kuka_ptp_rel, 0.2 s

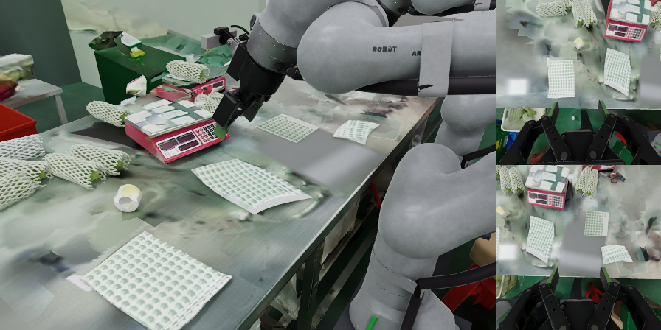R joints -3 -63 -6 -161 -3 126 -6, 351 -310 400, 48 1 -88, 1 -100 0, 88. L joints 6 -62 7 -159 1 125 10, 351 326 402, 48 0 -88, 1 -100 0, 87. Camera -46 837 719, 49 -69 -53, -82 -58 0

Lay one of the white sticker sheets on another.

R: PTP_REL {A1 0.07, A2 3.90, A3 -0.13, A4 0.41, A5 -0.02, A6 2.20, A7 0.26}
